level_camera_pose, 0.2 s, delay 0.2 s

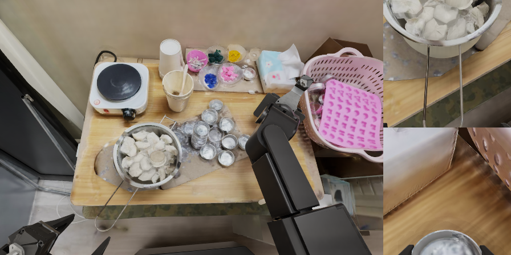R 282 496 282, 46 64 62, 80 0 -60, 38. L -134 366 -23, 33 71 63, 88 1 -47, 64. Camera 511, 7 92 39, 100 -7 0
R571624320546564562580500440038 L466591244533571563588501453064

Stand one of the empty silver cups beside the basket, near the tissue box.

R570624321545564562581500441058 L466591244533571563588500453065
